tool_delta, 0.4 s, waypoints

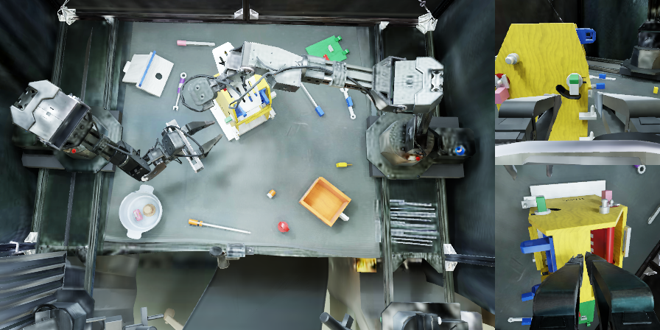R -29 810 347, -19 97 13, -47 -21 86, 0. L -81 926 276, 85 4 52, 52 1 -85, 36. Camera 1064, 1 98 19, 100 -1 0

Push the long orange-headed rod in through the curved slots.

R507490498501505495540 L524591479460497518507
